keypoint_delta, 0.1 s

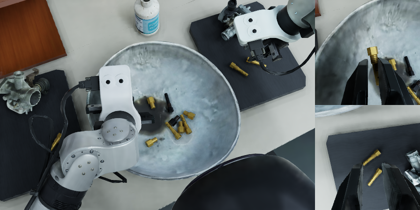R 180 577 337, -38 92 1, -23 -10 97, 21. L -63 583 253, -5 66 75, 100 -1 7, 9. Camera 690, 0 93 37, 100 0 0

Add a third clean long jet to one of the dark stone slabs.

R490492501503499488495498495 L500500500490500499509500501
